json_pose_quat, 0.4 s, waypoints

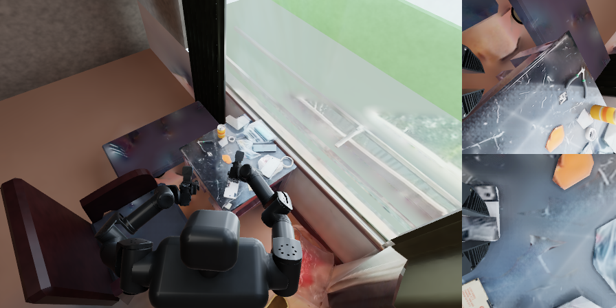R 578 -101 34, 30 -6 -95, -20 -98 0, 29. L 490 149 133, 64 -3 -77, -5 -100 0, 19. Camera -100 -40 1354, 54 -1 -84, 2 -100 3
{"right": {"position": [0.578, -0.101, 0.034], "rotation": [0.017, 0.982, -0.101, 0.156], "gripper": 0.029}, "left": {"position": [0.490, 0.149, 0.133], "rotation": [0.008, 0.940, -0.024, 0.341], "gripper": 0.019}}

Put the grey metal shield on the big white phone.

{"right": {"position": [0.579, -0.101, 0.031], "rotation": [0.016, 0.982, -0.096, 0.159], "gripper": 0.017}, "left": {"rotation": [0.008, 0.940, -0.025, 0.341]}}
